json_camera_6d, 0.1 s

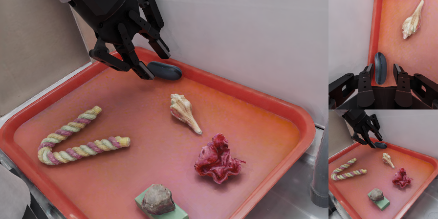R -19 -78 604, 57 62 54, -55 77 -31, 37. Camera 362, -21 -75 -62
{"arm": {"position": [-0.019, -0.078, 0.604], "rotation": [0.613, 0.126, -0.780, -0.552, 0.775, -0.309], "gripper": 0.037}}

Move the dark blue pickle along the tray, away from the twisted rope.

{"arm": {"position": [-0.037, -0.093, 0.587], "rotation": [0.632, 0.120, -0.766, -0.568, 0.744, -0.352], "gripper": 0.037}}
